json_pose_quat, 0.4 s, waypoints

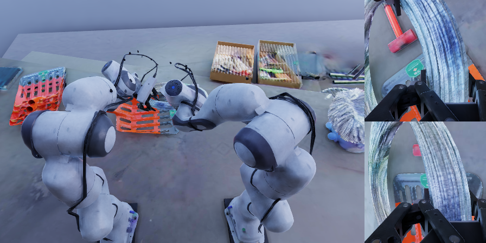R 503 -17 215, 44 -6 -90, -90 4 -44, 51. L 521 114 218, 4 -51 -86, -83 47 -32, 52. Camera -188 -17 1093, 56 -1 -83, -4 -100 -2
{"right": {"position": [0.503, -0.017, 0.215], "rotation": [0.141, -0.670, 0.707, -0.178], "gripper": 0.051}, "left": {"position": [0.521, 0.114, 0.218], "rotation": [0.108, 0.455, -0.849, 0.244], "gripper": 0.052}}

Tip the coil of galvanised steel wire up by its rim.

{"right": {"position": [0.521, -0.022, 0.236], "rotation": [0.128, -0.669, 0.713, -0.166], "gripper": 0.010}, "left": {"position": [0.550, 0.106, 0.255], "rotation": [0.115, 0.462, -0.844, 0.247], "gripper": 0.009}}
